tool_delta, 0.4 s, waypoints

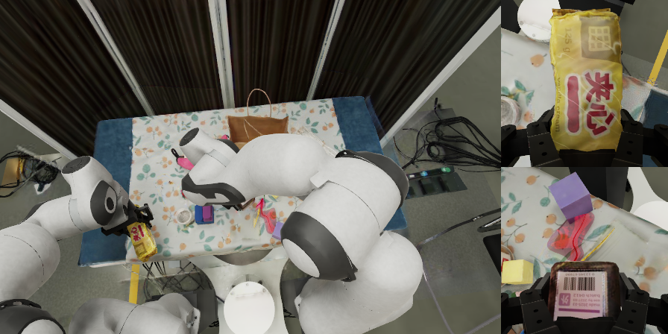R -37 941 272, 43 85 -30, -75 16 -64, 58. L -380 923 171, 16 94 -30, -89 0 -46, 49. Camera 1045, -2 92 39, 100 2 0

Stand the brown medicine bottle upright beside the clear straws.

R505508500497504499482 L500500500500500500499
